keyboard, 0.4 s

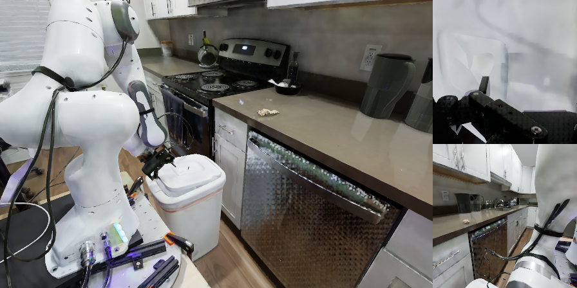R -242 642 845, 43 85 29, -68 52 -51, 88. Camera 360, 0 49 87, 100 0 0

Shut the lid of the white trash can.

> a14 f13 s10 k1 j2
